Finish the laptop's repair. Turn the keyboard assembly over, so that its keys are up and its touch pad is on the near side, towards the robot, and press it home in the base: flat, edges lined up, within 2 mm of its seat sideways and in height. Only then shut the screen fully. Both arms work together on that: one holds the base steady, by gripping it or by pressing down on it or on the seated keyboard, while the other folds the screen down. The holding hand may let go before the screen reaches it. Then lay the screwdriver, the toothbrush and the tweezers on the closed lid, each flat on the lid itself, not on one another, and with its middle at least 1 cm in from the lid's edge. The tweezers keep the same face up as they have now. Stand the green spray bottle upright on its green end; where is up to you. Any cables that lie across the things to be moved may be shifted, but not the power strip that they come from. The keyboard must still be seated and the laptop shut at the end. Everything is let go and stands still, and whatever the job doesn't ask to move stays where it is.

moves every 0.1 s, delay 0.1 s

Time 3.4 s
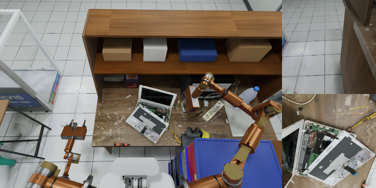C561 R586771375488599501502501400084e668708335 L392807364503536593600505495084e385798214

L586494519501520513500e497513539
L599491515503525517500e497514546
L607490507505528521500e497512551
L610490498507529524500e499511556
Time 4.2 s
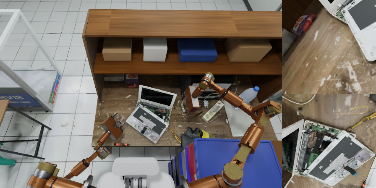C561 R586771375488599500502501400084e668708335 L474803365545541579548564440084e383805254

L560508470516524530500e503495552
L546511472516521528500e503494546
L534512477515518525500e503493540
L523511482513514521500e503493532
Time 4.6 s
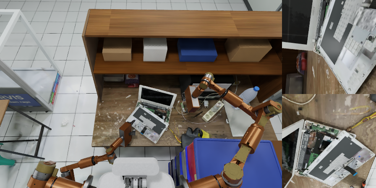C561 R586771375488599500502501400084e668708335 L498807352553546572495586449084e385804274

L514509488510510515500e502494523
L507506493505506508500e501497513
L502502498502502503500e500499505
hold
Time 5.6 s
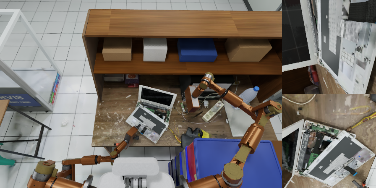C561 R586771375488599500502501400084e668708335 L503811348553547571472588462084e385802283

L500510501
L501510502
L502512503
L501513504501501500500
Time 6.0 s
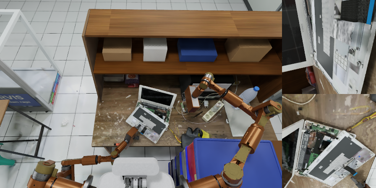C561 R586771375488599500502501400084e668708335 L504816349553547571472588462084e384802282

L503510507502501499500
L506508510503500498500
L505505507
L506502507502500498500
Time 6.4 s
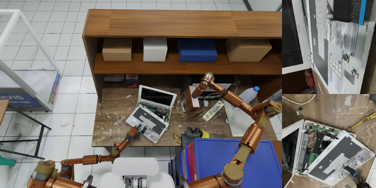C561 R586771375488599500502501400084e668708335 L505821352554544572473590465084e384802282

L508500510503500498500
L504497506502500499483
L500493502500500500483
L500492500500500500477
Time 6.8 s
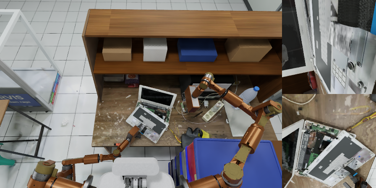C561 R586771375488599500502501400084e668708335 L507821354555541573475591467071e385802283

L500491500500500500481
L500492499500500500476
L500491499500500499481
L500491500500500500476
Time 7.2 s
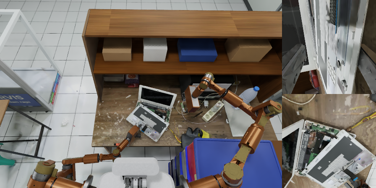C561 R586771375488599500502501400084e668708335 L507817354555541573475591467039e386802284

L500491500500500500481
L500491500500500500476
L500492500500500500480
L500489500500500499495
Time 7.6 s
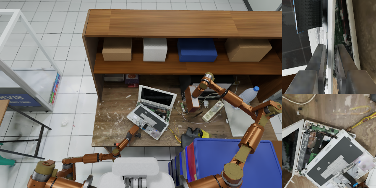C561 R586771375488599500502501400084e668708335 L507813354555541573474591468006e386801285

L499487499
L499482499
L500476500
L507464500502498506497
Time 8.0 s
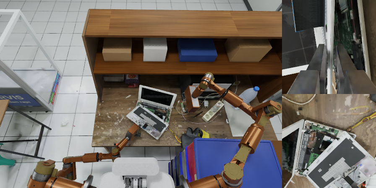C561 R586771375488599500502501400084e668708335 L507807354555541573475591467004e388801287

L515453500506496512497
L520447499507496513497
L520448499506496514497
L520448499506496514497
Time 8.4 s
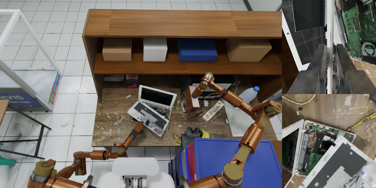C561 R586771375488599500502501400084e668708335 L512789354543545578460587472004e406797296

L519447499507496513497e560467535
L519448499507496513497e557460538
L519446500507496514497
L512467499504498507497
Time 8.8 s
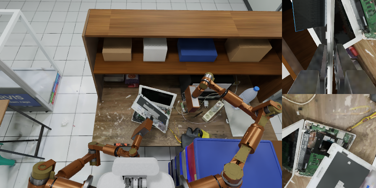C561 R586771375488599500502501400084e668708335 L519769354528546585444579476004e429786308

L505489499e509489508
Le499496506
hold
hold
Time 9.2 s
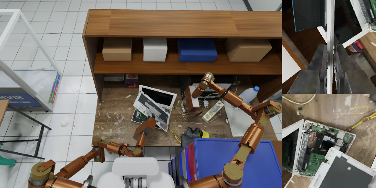C561 R586771375488599500502501400084e668708335 L521763354525545586441577477004e437780311

hold
hold
hold
L500500500506509519497
L500500500511519537497
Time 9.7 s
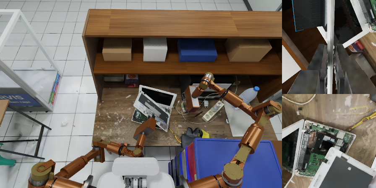C561 R586771375488599500502501400084e668708335 L521763354525545586436574480004e437778313

L500498501513521542497
L500498501513521542497e497456544
L500498502513521541497e497452543
L499496503514522542497
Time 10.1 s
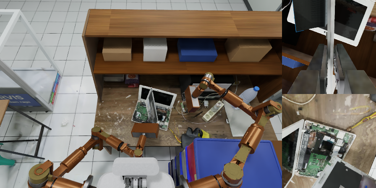C561 R586771375488599500502501400084e668708335 L522764353526545585404523516004e436765327

L499497502514522542497
L500498501513521542497
L500498502513521542497
L500497502513521542497
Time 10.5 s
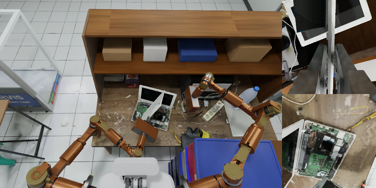C561 R586771375488599500502501400084e668708335 L522764353526545585421458546004e436747339

L499497502514521542497
L500497501514522542497
L500497501513522542497
L500498501513521542497
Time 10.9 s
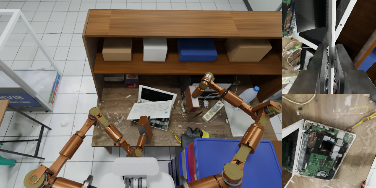C561 R586771375488599500502501400084e668708335 L522764353526545585481416550004e439728345

L501503502508512523497
L501509503503503505497e506485499
L501514502502500500497e507493498
L502512502
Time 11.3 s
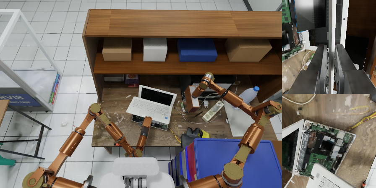C561 R586771375488599500502501400084e668708335 L522767353526544586512410542004e442717346

L502513501
L502514501501500500497
L502514501
L502512501501500500497
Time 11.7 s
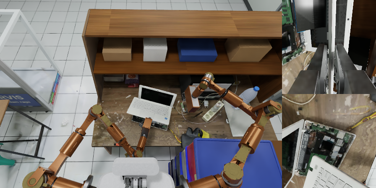C561 R586771375488599500502501400084e668708335 L523773354526542587512409541004e443719345

L502511501502500500497
L501513502
L501514502
L502514501501500500497
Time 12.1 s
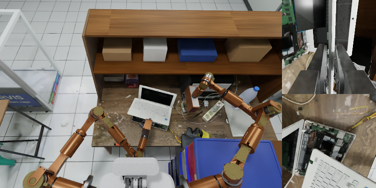C561 R586771375488599500502501400084e668708335 L523778354527541587512409539004e444723344

L502514501502500499497
L502514501
L502514501
L501511501501500500497
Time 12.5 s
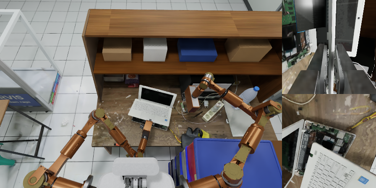C561 R586771375488599500502501400084e668708335 L524784355527539588511408538004e445726343

L501512501e499516496
L502513502502500500497e499518495
L502515501
L502514501
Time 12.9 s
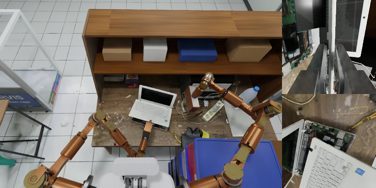C561 R586771375488599500502501400084e668708335 L525789355527537589511407536004e445732341

L502513501502499500497
L501514502
L502514501e497517495
L502512501501500500497e496517496
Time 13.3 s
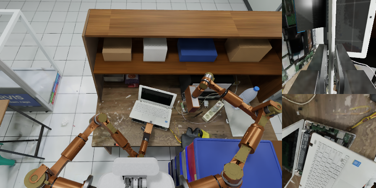C561 R586771375488599500502501400084e668708335 L527795356527536590510407534004e446736339

L501511501
L501510501
L501509501501500500497
L501508501
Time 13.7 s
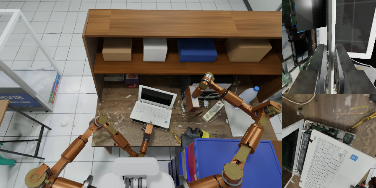C561 R586771375488599500502501400084e668708335 L527799356527535590510406533004e445741338

L501507501e495514496
L500506501501500500497e494515496
L499507500
L500506501
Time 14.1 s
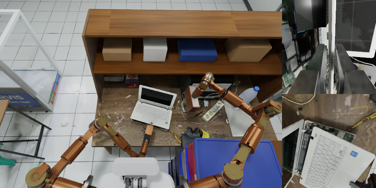C561 R586771375488599500502501400084e668708335 L528802356527534590510406533004e445745336

L501505501
L500505500
L500504500501500500497e496511497
L500504501e496512496
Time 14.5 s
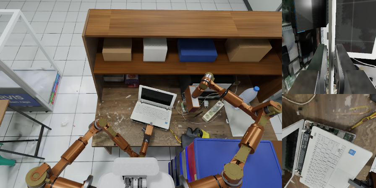C561 R586771375488599500502501400084e668708335 L528804356527533590509406532004e445747335

L500505501
L500504501
L500504501501500500497
L500504501
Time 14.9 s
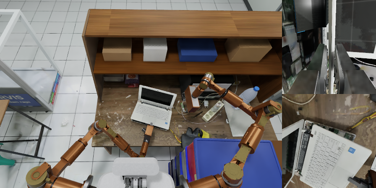C561 R586771375488599500502501400084e668708335 L528806356527533590509406532004e444750334

L500505500
L501505500e498509496
L501503500e497509496
hold
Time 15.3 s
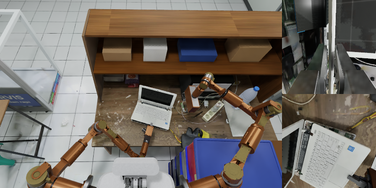C561 R586771375488599500502501400084e668708335 L529808356528532591509405531004e443752333

hold
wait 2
L500503505502500500497
L500507510503499500497
L500505507
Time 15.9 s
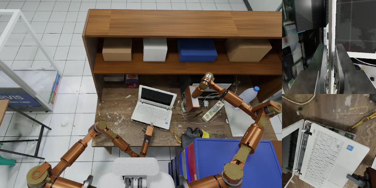C561 R586771375488599500502501400084e668708335 L529809358527531591509405530004e443753333

L499506506
L500508509502500499497
L500506506e496509497
L501505505e496509497
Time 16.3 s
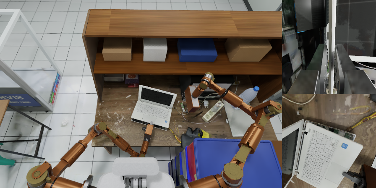C561 R586771375488599500502501400084e668708335 L529812361527528592508404527004e443754332

L502506508
L501503506501500500514
L501500501501500500511
L500502500497500501512
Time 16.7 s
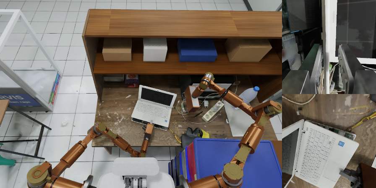C561 R586771375488599500502501400084e668708335 L529813364527527592508404526014e442756331

L500504500494500502508
L500506500488500503505
L500509499483500505500
L500511500482499505500
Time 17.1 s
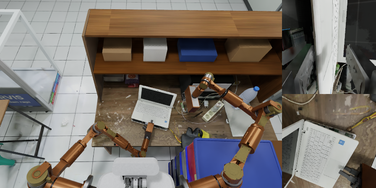C561 R586771375488599500502501400084e668708335 L529815363526540588512409539026e441754333

L499513500483499505500
L499514499483500505500e501478512
L499514499484500504500e505472513
L500509501490500503500
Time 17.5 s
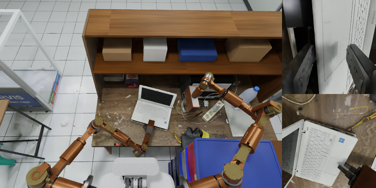C561 R586771375488599500502501400084e668708335 L529821362521563574519423561026e439748337

L500508501494500502500
L499506497e507485503
L498503493e510483503
L497499491
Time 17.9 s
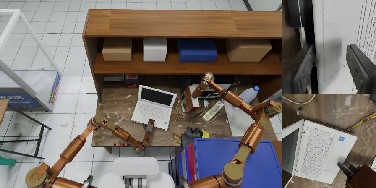C561 R586771375488599500502501400084e668708335 L529824362520570569520428567026e441742339

L496500487
L498501491
L499497495e506489501
L498492496e506484503
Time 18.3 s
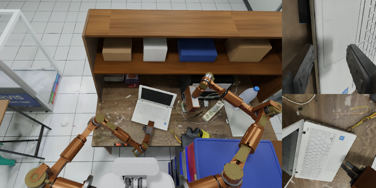C561 R586771375488599500502501400084e668708335 L528824358520569569520428566026e442740340

L501493504501500500488
L504497510500500500488
L504500511
L503500511
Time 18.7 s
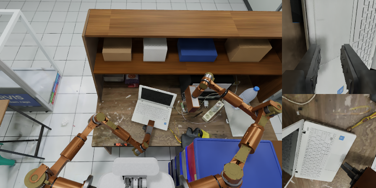C561 R586771375488599500502501400084e668708335 L529822360520569569520428566016e444736341

L502500508e505490501
L498501506500500500485e503489502
L495501505501500500485
L494503504
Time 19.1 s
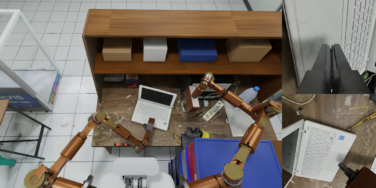C561 R586771375488599500502501400084e668708335 L529821363520569570520428566000e444733341

L494503503
L494502503
L495502503
L496502502e500494502
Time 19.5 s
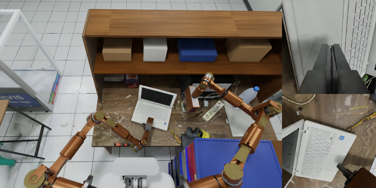C561 R586771375488599500502501400084e668708335 L527822365520569570520427566000e443733342

L496502502e501493502
L496501502
L496502502
L496502502
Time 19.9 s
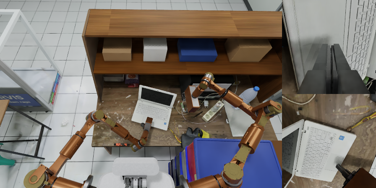C561 R586771375488599500502501400084e668708335 L525823366520569570520427566000e442732343

L496502502
L496502502
L496502502
L496502502
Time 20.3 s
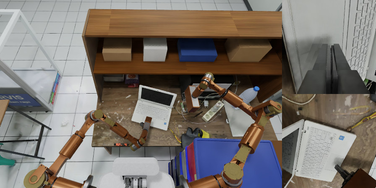C561 R586771375488599500502501400084e668708335 L524823367520569570520427566000e441731344

L496502502
L497502501
hold
hold
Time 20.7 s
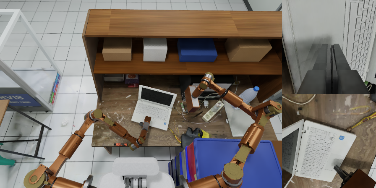C561 R586771375488599500502501400084e668708335 L522823368520569570520427566000e440732344

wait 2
L500502500
L500504500
L500503500
L500503500
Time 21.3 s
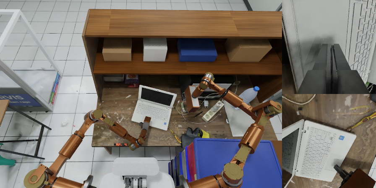C561 R586771375488599500502501400084e668708335 L522825367520569570520428566000e439732344

L500504500
L500503500
L500503500
L500504500
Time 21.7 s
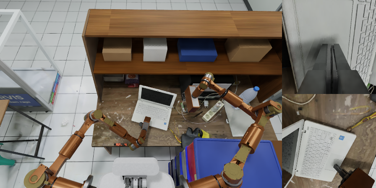C561 R586771375488599500502501400084e668708335 L522826368520569570520427566000e439733344

L500500500
L500500500
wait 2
R499500501501499500500e499500501
R498501505502496499500e497500502
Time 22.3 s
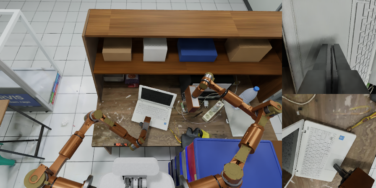C561 R586771375488599501502501400084e668709335 L522826368520568570520427565000e440733344

R496502509502492499500e494501505
R494503513503489499500e491501506
R492504516505486499500e489501508
R491504520506483498500e487501509
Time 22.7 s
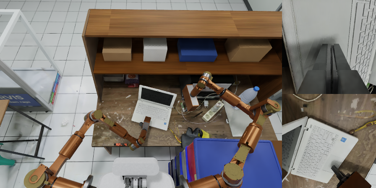C561 R584772379489599503516505401084e665709338 L522826368520568570520427565000e440733344

R490504522506480497500e484501511
R488504524506478496500e482500512
R488504526507478495500e481499512
R488504526507477495500e481499512
